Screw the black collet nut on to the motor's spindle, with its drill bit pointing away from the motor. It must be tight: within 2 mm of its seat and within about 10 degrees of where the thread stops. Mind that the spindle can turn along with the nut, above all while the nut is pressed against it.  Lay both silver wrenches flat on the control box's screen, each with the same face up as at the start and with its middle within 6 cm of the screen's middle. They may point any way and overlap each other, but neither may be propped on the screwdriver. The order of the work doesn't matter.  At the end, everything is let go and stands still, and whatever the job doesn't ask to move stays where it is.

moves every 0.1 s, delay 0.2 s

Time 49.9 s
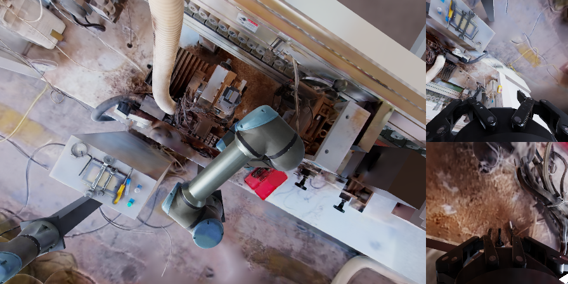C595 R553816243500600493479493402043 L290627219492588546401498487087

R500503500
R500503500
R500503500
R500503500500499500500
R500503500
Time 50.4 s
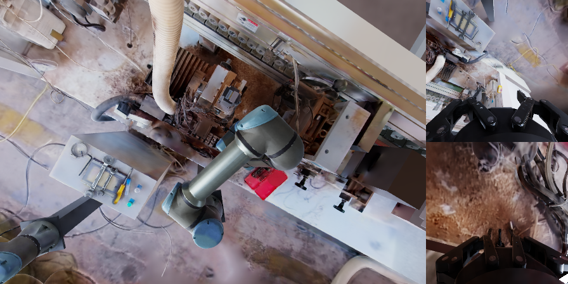C595 R553817243500600493479493402043 L290627219492588546401498487087

R500503500
R500503500
R500503500
R500503500
hold
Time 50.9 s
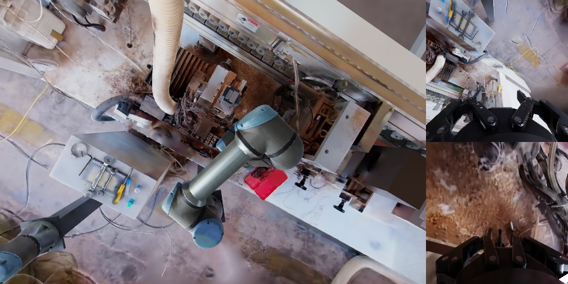C595 R553818243500600493480493402043 L290627219492588546401498487087

hold
R500500500500500500460
R500500500500500500460
R500500500500500500460
R500500500500500500476
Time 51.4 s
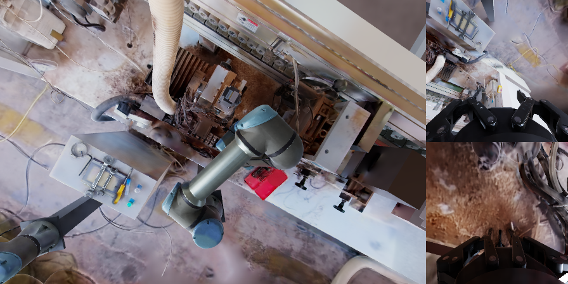C595 R553819243500600493480493402032 L290627219492588546401498487087

R500500500500500500491
R500500500500500500493
R500500500500500500493
R500500500500500500493
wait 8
R500497500
R500494500
R502494499500496500493
R505496498500492500493
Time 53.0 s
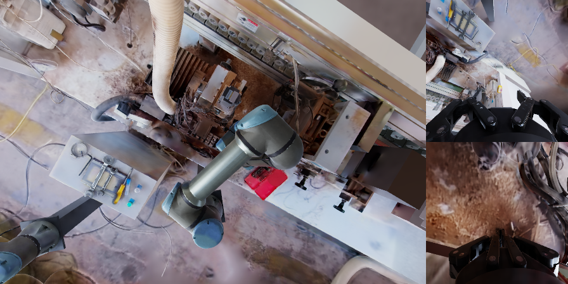C595 R553819243500600493480493402007 L290627219492588546401498487087

R506498498500485500493
R506498498500482500493
R506499499500479500493
R506499499500479500493
R505499500500479500493
